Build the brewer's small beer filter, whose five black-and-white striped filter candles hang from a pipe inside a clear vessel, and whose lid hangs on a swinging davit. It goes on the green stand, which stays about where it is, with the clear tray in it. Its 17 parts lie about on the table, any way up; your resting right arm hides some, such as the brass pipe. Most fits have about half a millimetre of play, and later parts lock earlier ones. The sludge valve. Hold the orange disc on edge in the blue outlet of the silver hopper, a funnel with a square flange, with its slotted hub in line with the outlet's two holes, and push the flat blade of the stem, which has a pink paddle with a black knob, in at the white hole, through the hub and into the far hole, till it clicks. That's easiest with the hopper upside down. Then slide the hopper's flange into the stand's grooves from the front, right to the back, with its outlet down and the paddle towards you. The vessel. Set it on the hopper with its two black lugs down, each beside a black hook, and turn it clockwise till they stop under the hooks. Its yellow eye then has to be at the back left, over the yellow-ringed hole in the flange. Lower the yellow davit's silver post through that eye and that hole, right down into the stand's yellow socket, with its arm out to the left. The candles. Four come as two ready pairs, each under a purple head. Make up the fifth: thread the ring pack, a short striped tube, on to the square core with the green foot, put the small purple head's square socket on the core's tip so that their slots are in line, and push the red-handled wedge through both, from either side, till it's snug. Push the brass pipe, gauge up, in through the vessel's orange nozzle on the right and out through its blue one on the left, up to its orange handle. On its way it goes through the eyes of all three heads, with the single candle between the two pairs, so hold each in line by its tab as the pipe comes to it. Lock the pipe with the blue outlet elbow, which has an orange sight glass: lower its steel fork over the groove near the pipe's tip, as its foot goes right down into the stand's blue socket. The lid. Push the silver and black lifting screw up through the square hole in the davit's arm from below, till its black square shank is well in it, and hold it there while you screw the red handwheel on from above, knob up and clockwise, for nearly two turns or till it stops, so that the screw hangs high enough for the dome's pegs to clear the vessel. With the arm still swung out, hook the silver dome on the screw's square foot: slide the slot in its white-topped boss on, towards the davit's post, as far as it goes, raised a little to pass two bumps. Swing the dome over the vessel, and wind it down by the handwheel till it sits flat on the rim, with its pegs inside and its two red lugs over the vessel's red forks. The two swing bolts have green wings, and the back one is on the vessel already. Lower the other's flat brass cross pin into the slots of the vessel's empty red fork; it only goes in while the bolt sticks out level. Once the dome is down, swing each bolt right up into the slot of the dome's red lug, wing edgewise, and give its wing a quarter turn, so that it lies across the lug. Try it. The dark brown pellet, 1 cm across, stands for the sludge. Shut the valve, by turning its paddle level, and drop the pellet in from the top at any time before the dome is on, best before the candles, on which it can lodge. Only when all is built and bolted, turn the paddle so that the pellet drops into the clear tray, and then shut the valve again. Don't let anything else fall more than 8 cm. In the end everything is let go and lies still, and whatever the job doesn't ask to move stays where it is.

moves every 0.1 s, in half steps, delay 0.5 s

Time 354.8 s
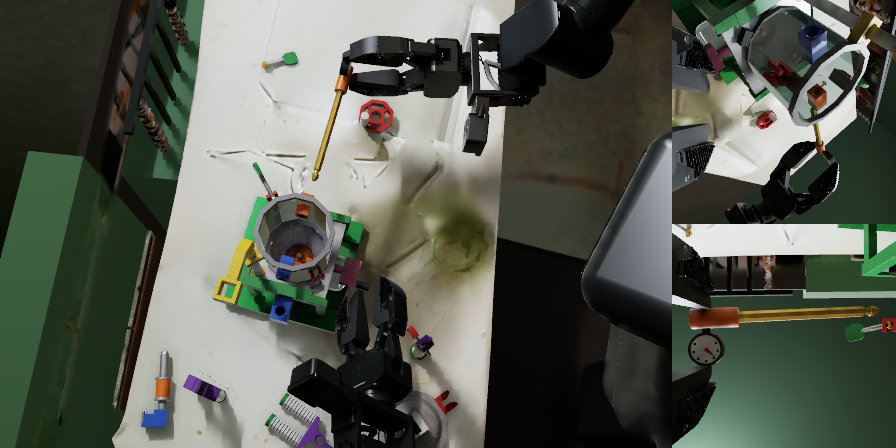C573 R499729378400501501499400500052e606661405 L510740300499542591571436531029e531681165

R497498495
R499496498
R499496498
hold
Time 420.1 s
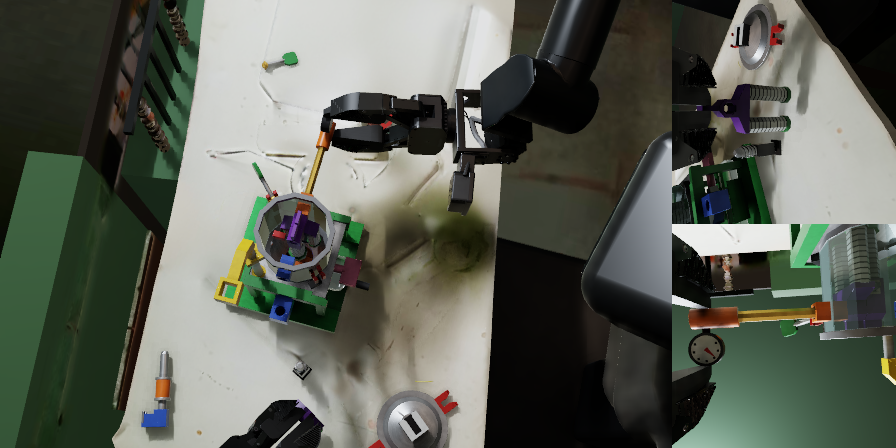C573 R493729356400502502498400506052e590671403 L488747256550571551428500570005e507653179

L500512500
L500510500
L500508500
L501504502
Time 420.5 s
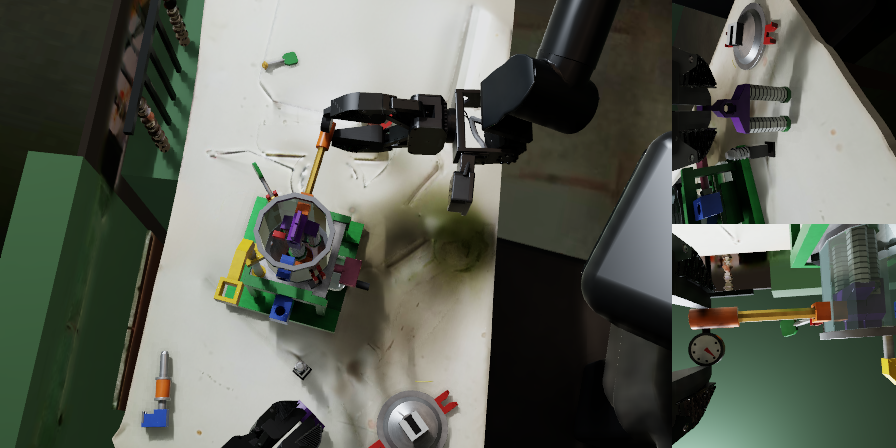C573 R493729356400502502498400506052e590671403 L489749256550571550428500570005e507654180

hold
hold
hold
L500502500500502500514
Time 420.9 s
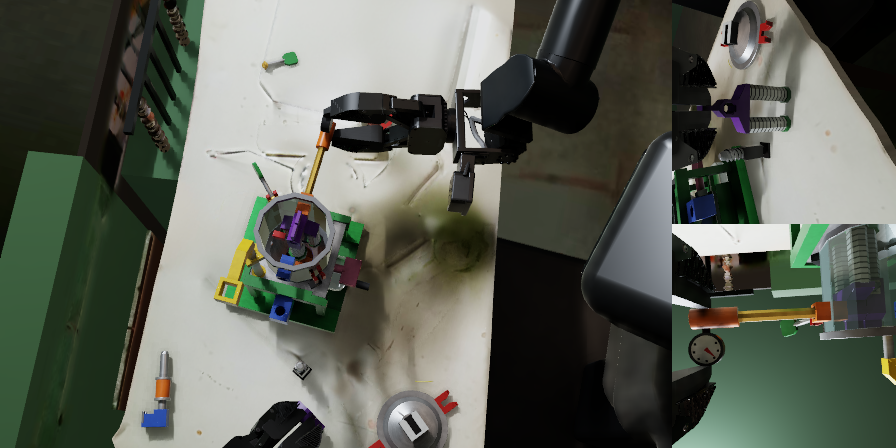C573 R493729356400502502498400506052e590671403 L489752256550571550428501570005e506655181

L502502499500502500513
L502502499500500500511
L502500499500500500505
hold
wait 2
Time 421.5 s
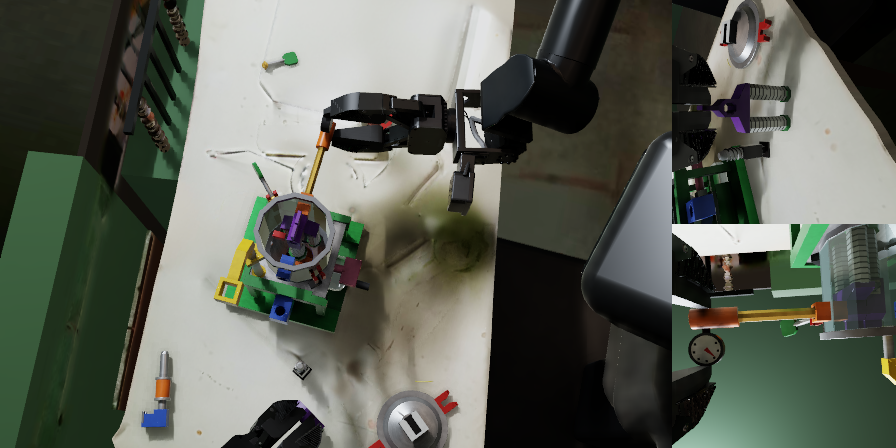C573 R493729356400502502498400506052e590671403 L488752257550571550429500570006e506655181

hold
hold
hold
hold
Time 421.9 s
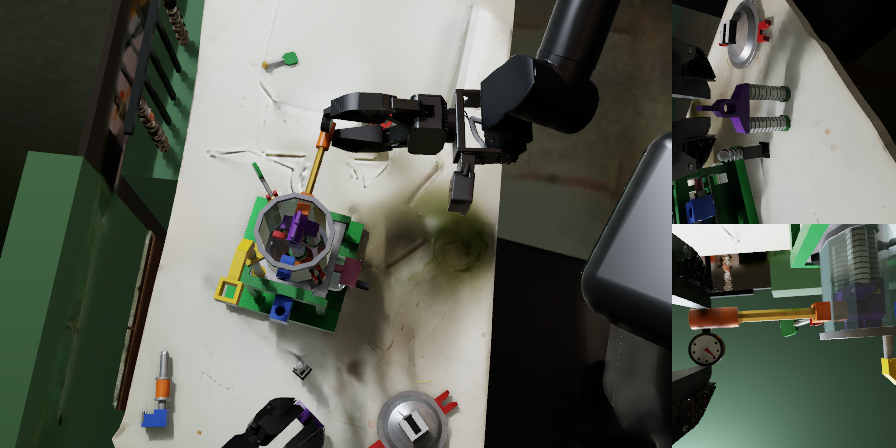C573 R493729356400502502498400506052e590671403 L489752256550571550429500570017e506655181

hold
L500500500493500508500
L500498500485500514500
L497492504481502521500
L497492504477500525500
L499492503475500526500
L501492502476502523500
L499494503476502523500
L500496504475502526500
L503498505475502526500
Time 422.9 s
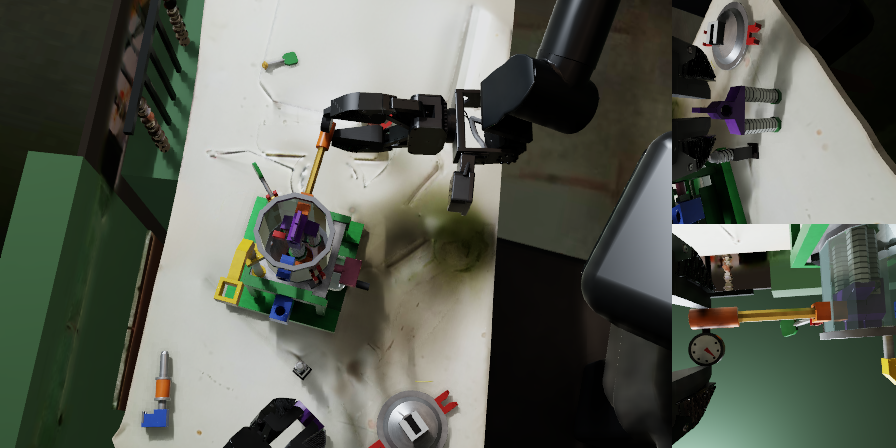C573 R493729356400502502498400506052e590671403 L489753256541582541429501570017e507649179

L505498504476502523500
L504500503479502520500
L505500504482502518500
L503498505489502510500e488480538
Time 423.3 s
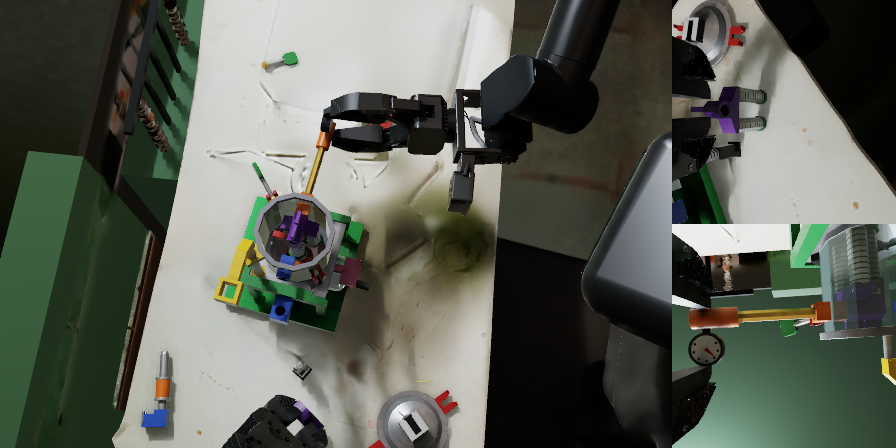C573 R493729356400502502498400506052e590671403 L488752256527592527428501569017e507641180

L505498504e494488519
hold
hold
hold
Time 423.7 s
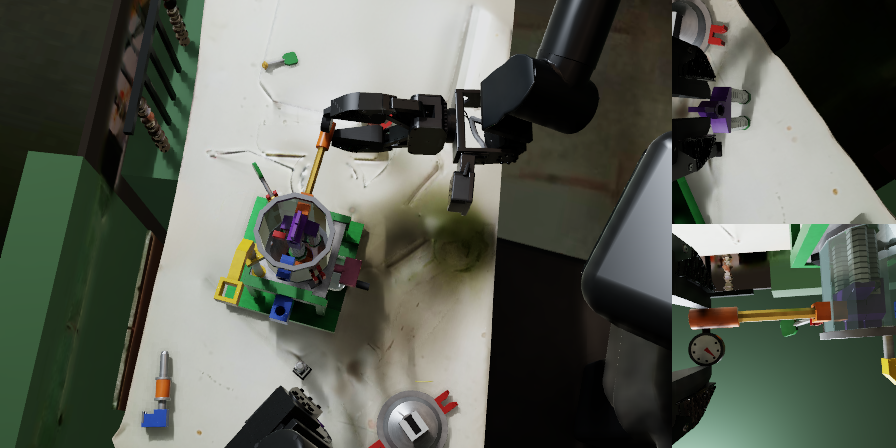C573 R493729356400502502498400506052e590671403 L488752255508599508428501569017e504634188

hold
L500504504
L500506504
L502504504
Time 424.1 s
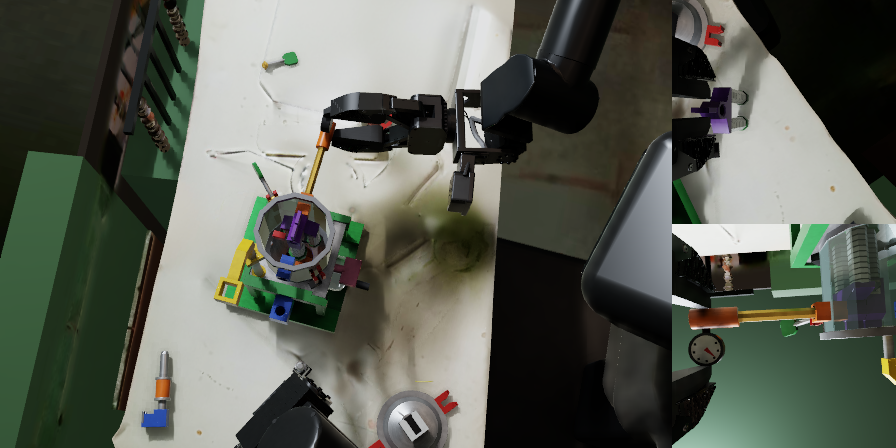C573 R493729356400502502498400506052e590671403 L488752256506600505428501570017e502632192

hold
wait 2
L500500500500500500483
L500500500500500500483
L500500500500500500489
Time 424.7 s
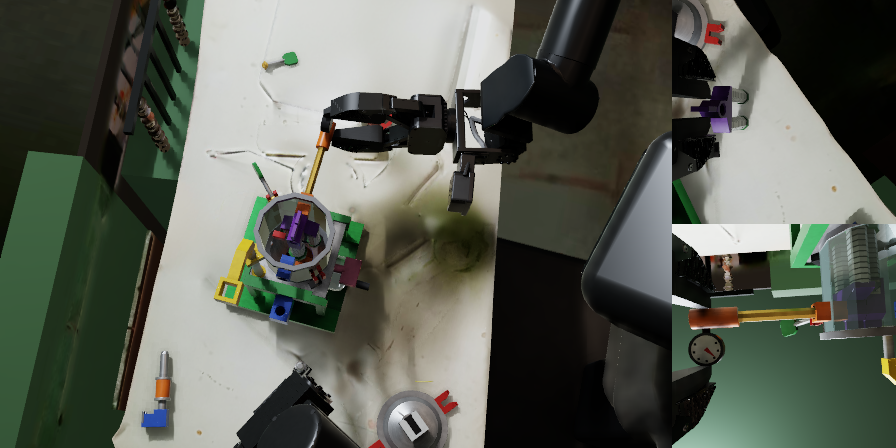C573 R493729356400502502498400506052e590671403 L488753256506600505428501570017e502632193

hold
hold
hold
hold
hold
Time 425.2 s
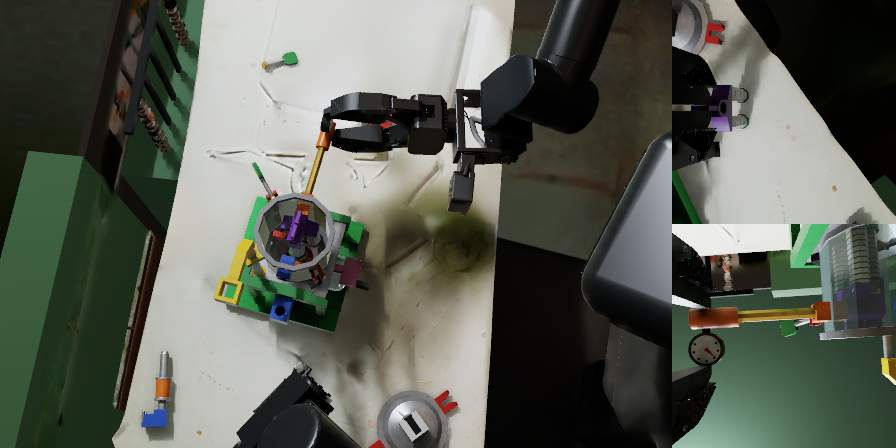C573 R493729356400502502498400506052e590671403 L488753256506600505428501570005e502632192

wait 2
L502464499
L504428498
L504398494503498501496
L510386488501494502496
L512382485502494504496e554434457
L515382486502494504496e560438458
L515384481501492502496
L516384483502494504496
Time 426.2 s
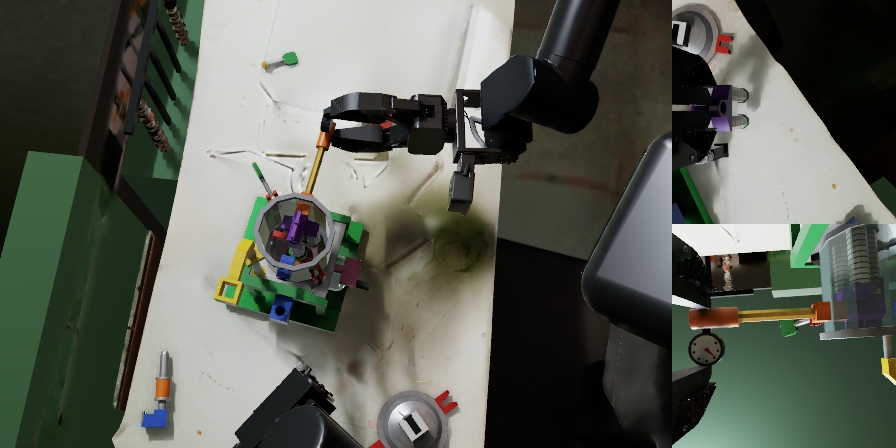C573 R493729356400502502498400506052e590671403 L490744255507600504428502570005e505627189

L513382495502492504496
L513382504502490504496
L507402539503486505496
L502422571502482504496e503432568
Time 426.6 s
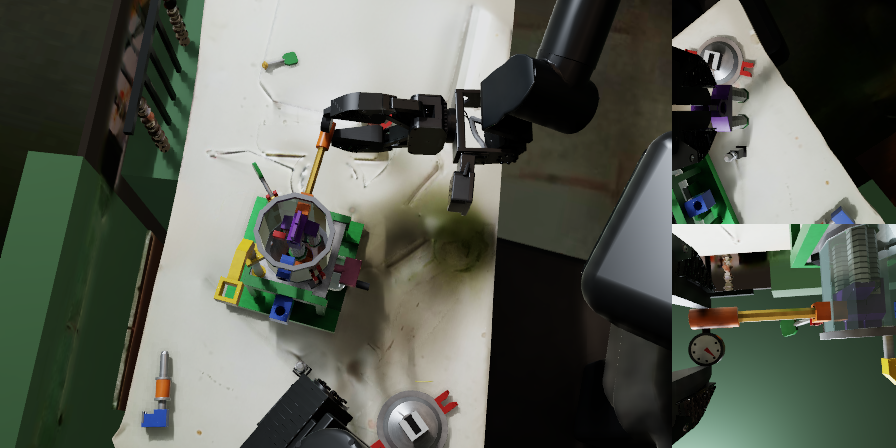C573 R493729356400502502498400506052e590671403 L494721251507600504425503566005e516615181

L496458581499486503496e486438588
L490486577499488503496
L493500571500488500496
L498500548500492500496
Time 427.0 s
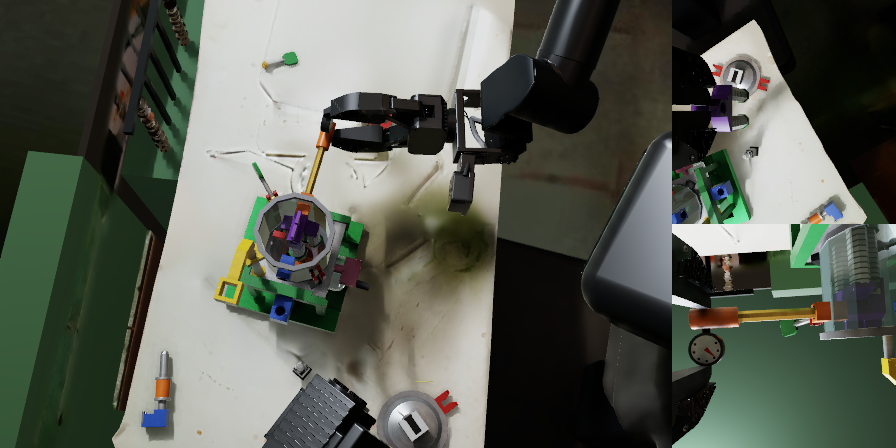C573 R493729356400502502498400506052e590671403 L497700250507600504421503562005e525609175

L496500549500492500496
L494500564500488500496
L494500572500488500496
L496500549500494500496
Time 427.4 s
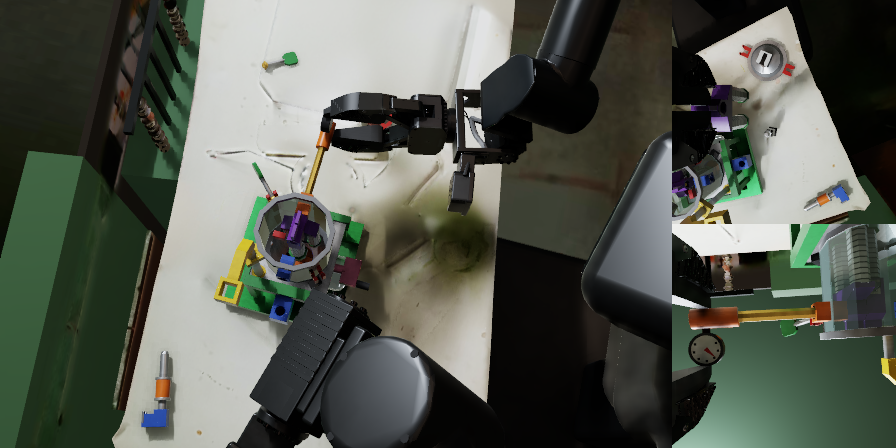C573 R493729356400502502498400506052e590671403 L496691266504600506414501551005e522598192

L491504549500494500496e495494556
L486508561500488500496e493498571
L483512569499488503496
L490508546500492500496
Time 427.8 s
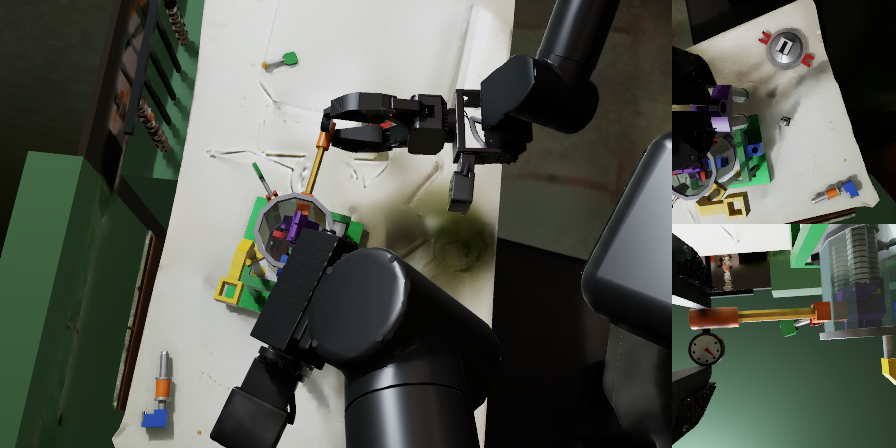C573 R493729356400502502498400506052e590671403 L495691278503600506410501543005e519595205

L486514543500494500496
L476522550500490500496
L477526552500492500496
L480520539500492500496e478534540
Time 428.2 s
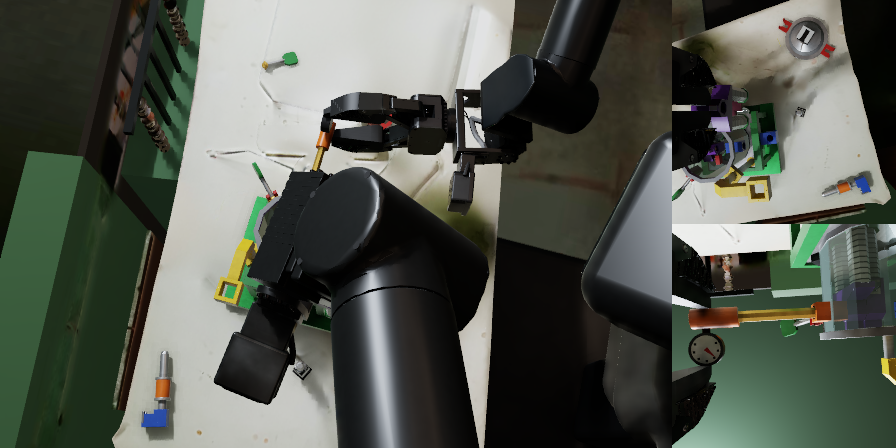C573 R493729356400502502498400506052e590671403 L493692290502600506407500537005e517595218

L482516531500494500496e477534530
L486514530500496500496
L489512523
L490510516
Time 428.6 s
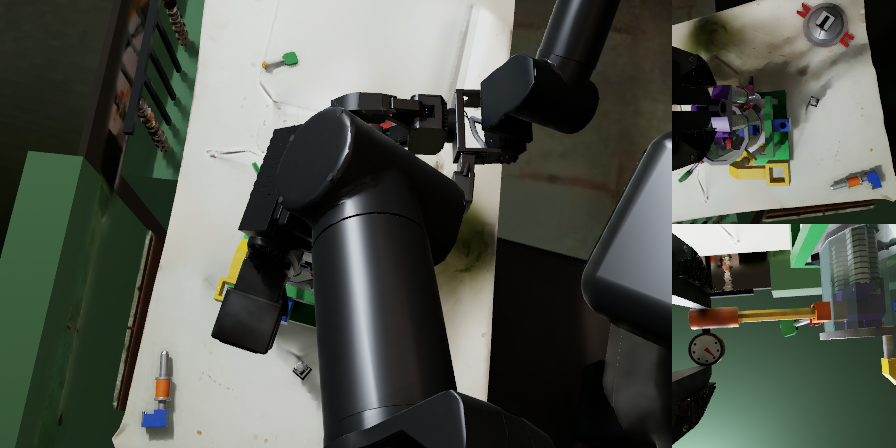C573 R493729356400502502498400506052e590671403 L489695300502600506405500532005e514598229

L490508512500498500496e484524508
L492506511e482528505
L497506515502498499496
L495504512
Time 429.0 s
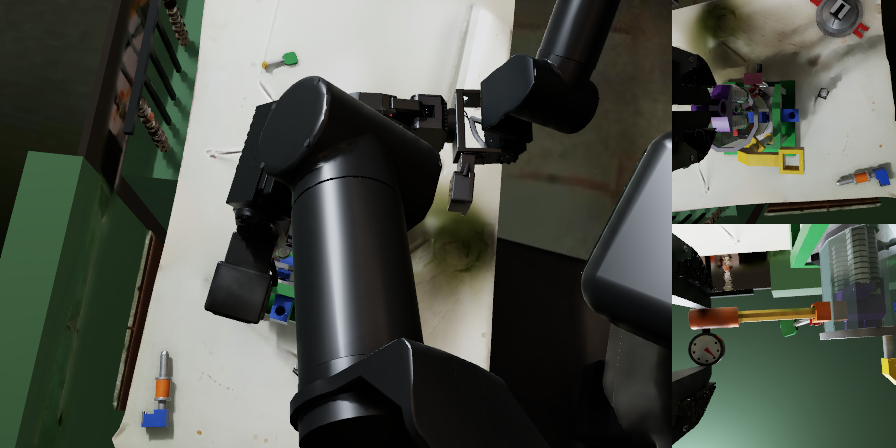C573 R493729356400502502498400506052e590671403 L486698306501600506404500528005e511603236

L495504512500498500496
L496504509
L497502504e488516499
L497502499e489514496
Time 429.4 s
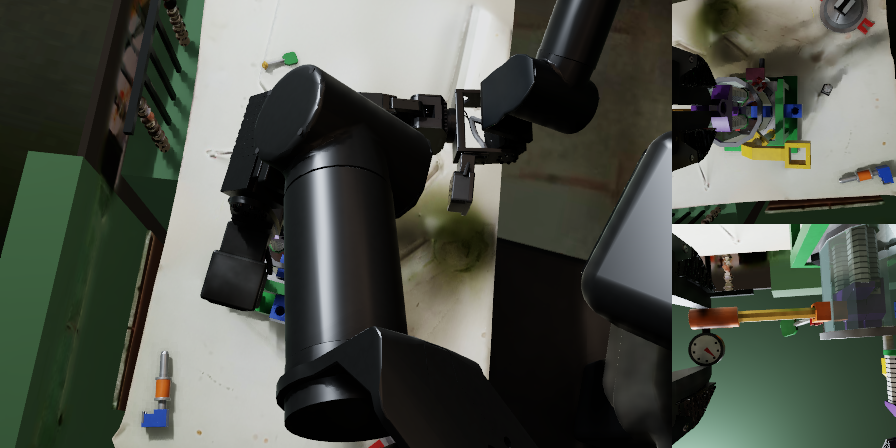C573 R493729356400502502498400506052e590671403 L484700309501600506404500526005e509607239

hold
hold
hold
L500504500
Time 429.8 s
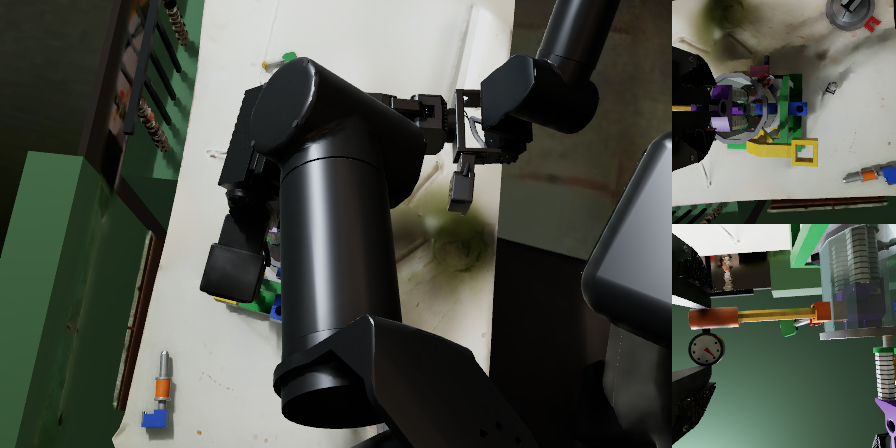C573 R493729356400502502498400506052e590671403 L483700311501600506403500525005e509608240

L501508502
L504512503501500497496
L505514502e487520493
L503510501e487520493
L501508502
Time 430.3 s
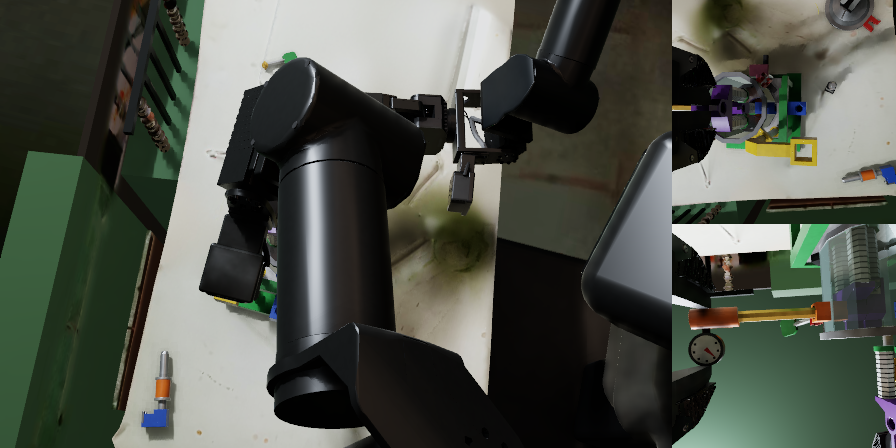C573 R493729356400502502498400506052e590671403 L483701311501600506403500525005e507610240

L501510502
L500512500
L500514500
L502510499
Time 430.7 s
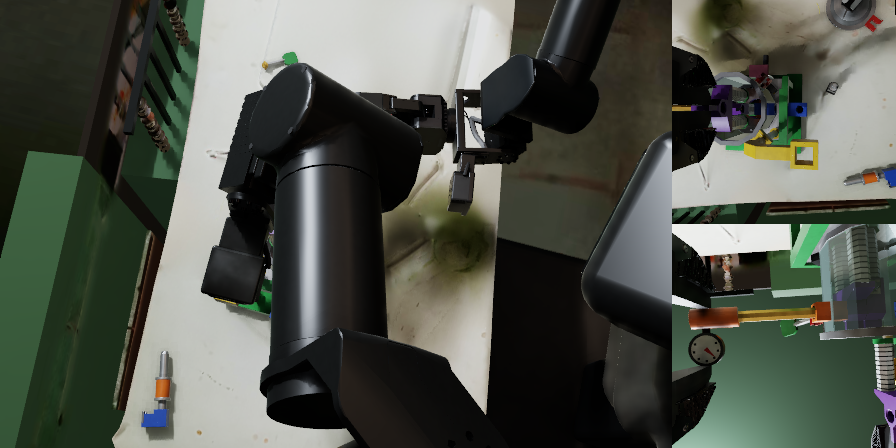C573 R493729356400502502498400506052e590671403 L484703311502600506403500525005e506612240

L502510499
L502512499e490514494
L501514497e490518494
L500514500
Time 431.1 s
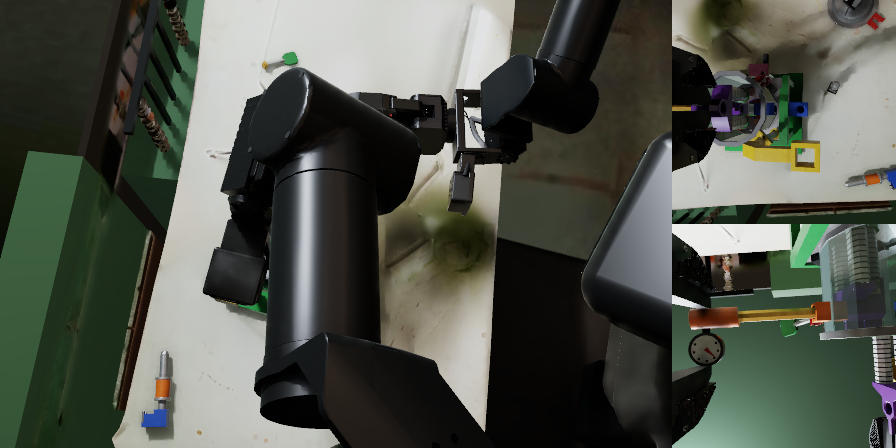C573 R493729356400502502498400506052e590671403 L484705311502600506403500525005e505615240

L500508500
L498508501
L498512501
L498514501
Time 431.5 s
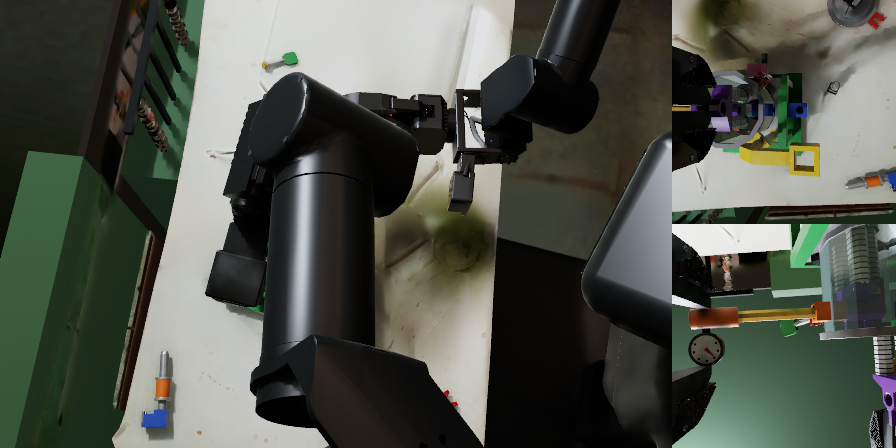C573 R493729356400502502498400506052e590671403 L484708311502600506403500525005e504616240

L500514500
L500510500
L500510500
L500512500
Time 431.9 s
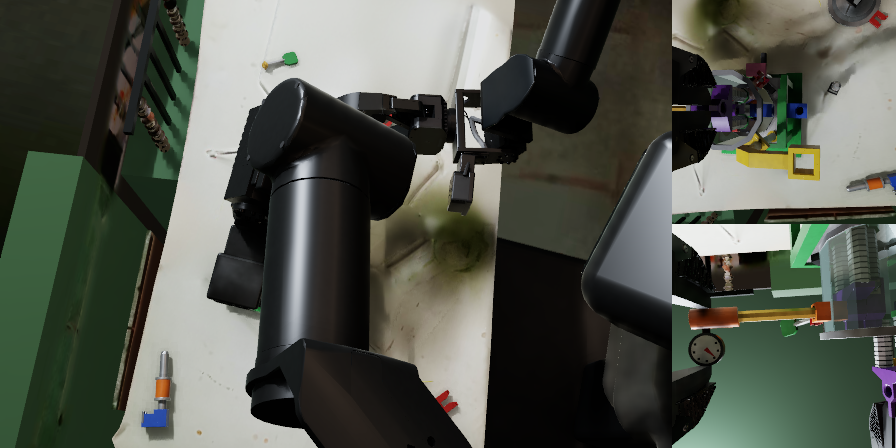C573 R493729356400502502498400506052e590671403 L484710311502600506403501525005e503618240

L500514500
L502514499
L502510499
L502512499
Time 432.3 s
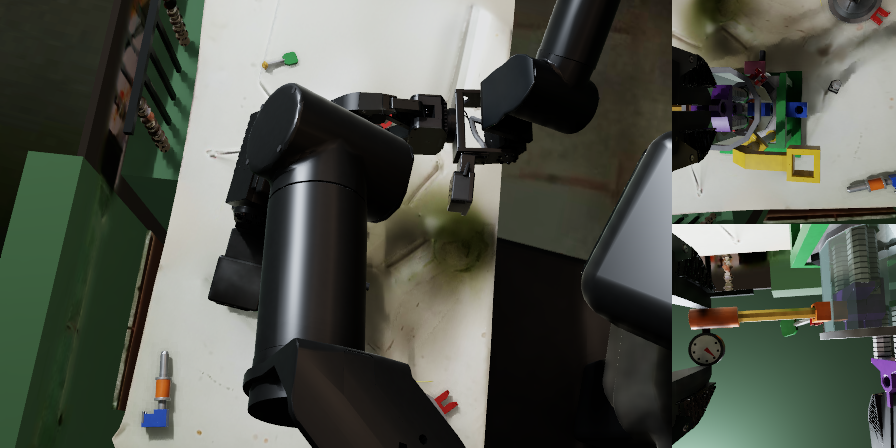C573 R493729356400502502498400506052e590671403 L484712311502600506403500525005e502620240

L500514500
L502514499
L500514500
L500510500e493514495
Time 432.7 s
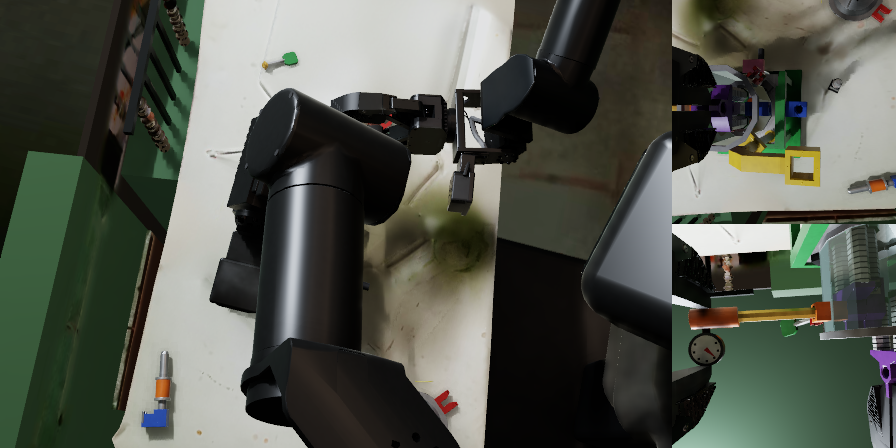C573 R493729356400502502498400506052e590671403 L484714311502600506403500525005e502621240

L500506500e495510494
hold
hold
hold
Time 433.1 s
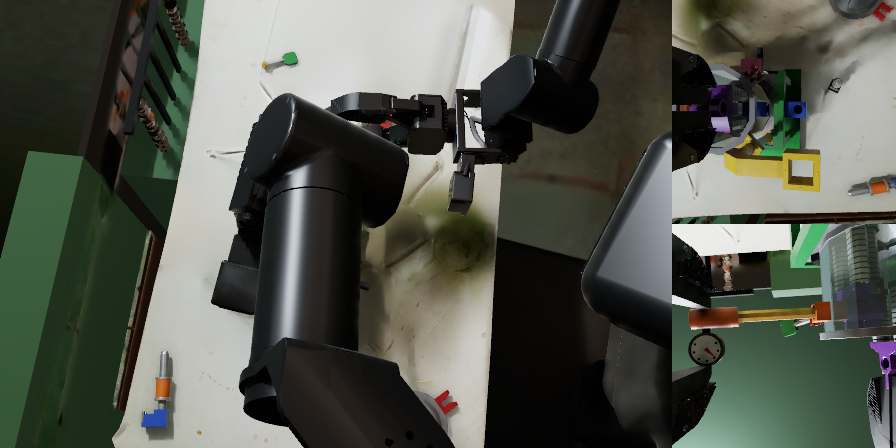C573 R493729356400502502498400506052e590671403 L484717311502600506403500525005e501623240

L500502500
L499504498
L499506498
L498506501
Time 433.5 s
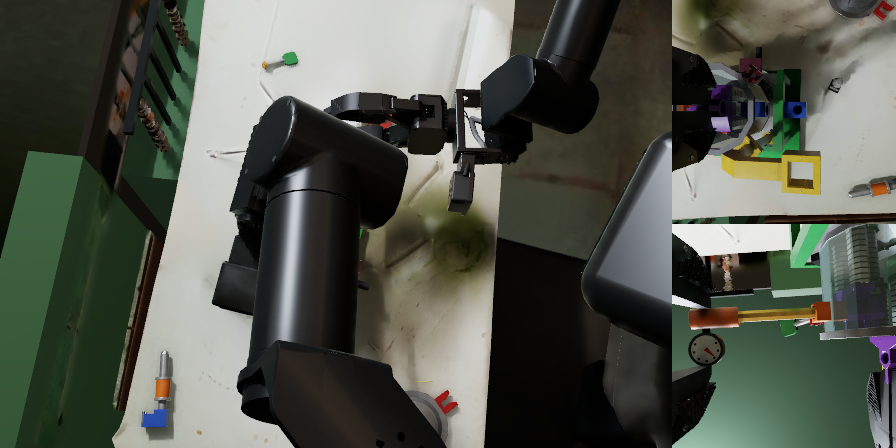C573 R493729356400502502498400506052e590671403 L484718311502600506403500525005e501624240

L500508500
L497508499
L500510500
L500512500
L500514500
L500514500
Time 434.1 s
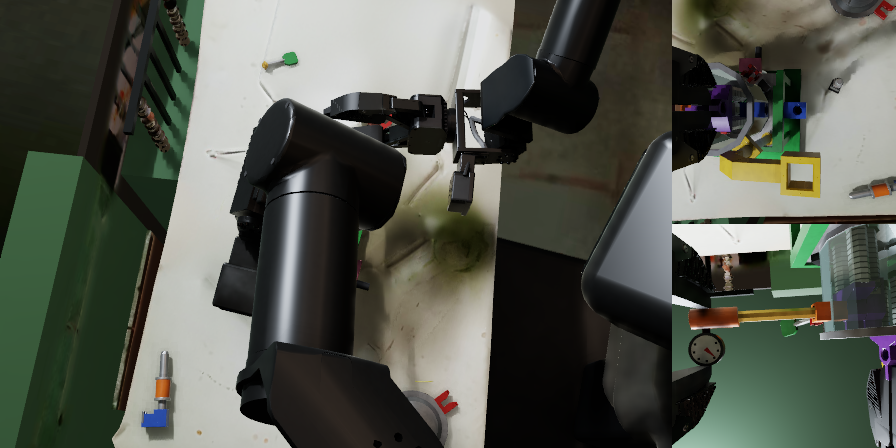C573 R493729356400502502498400506052e590671403 L484719311502600506403501525005e500625240

L500512500
L498512501
L498514501
L500514500
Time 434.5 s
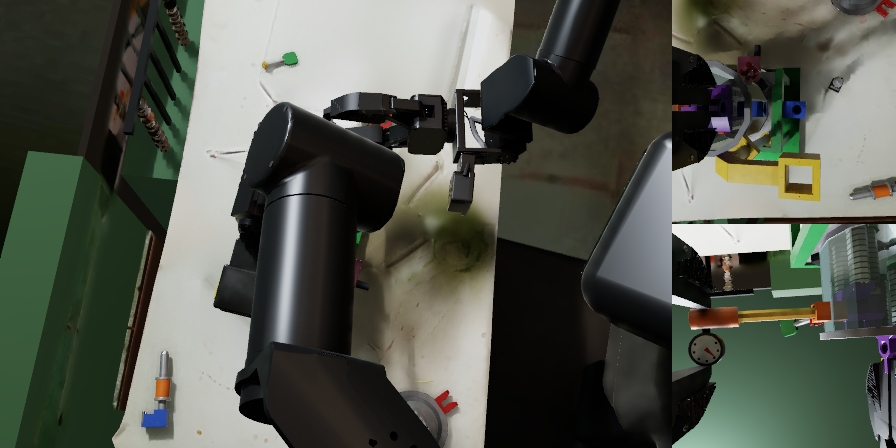C573 R493729356400502502498400506052e590671403 L484721311502600506403500525005e500626240

L500514500
L500514500
L500514500
L498514501
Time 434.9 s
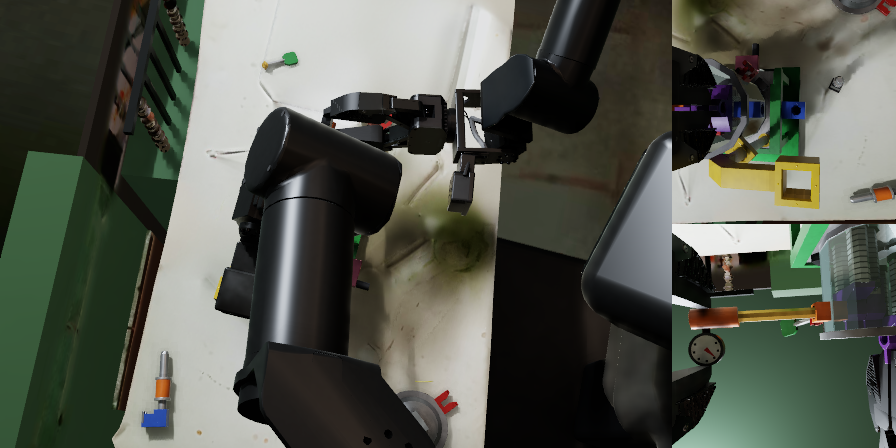C573 R493729356400502502498400506052e590671403 L484723311502600506403501525005e500628240

L498514501e495516496
L498512501e495516496
L501512502
L500512500
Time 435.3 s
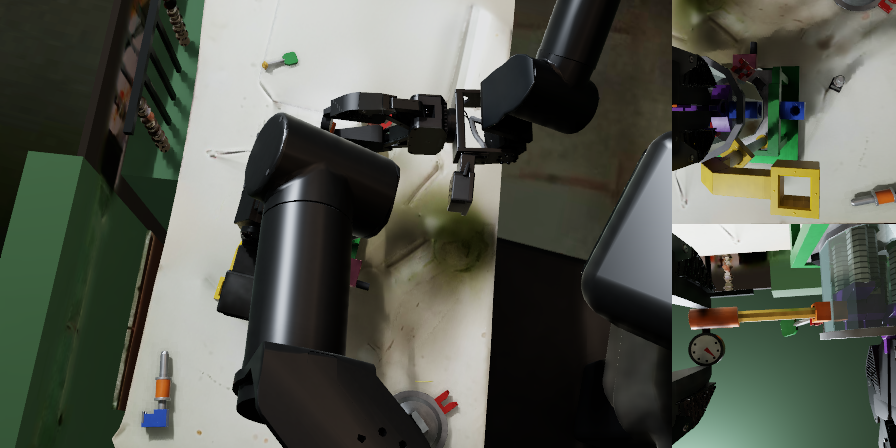C573 R493729356400502502498400506052e590671403 L484726311502600506403501525005e499629240

L498512501
L498508501
hold
hold
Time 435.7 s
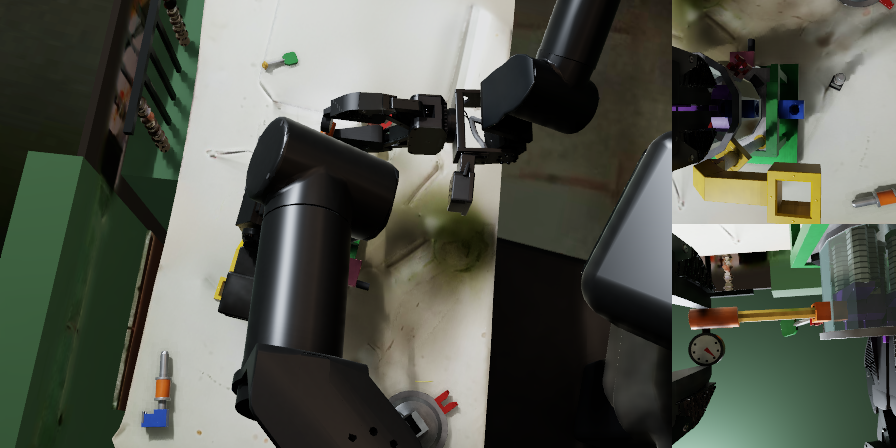C573 R493729356400502502498400506052e590671403 L483728311502600506403500525005e499632241

hold
hold
hold
hold
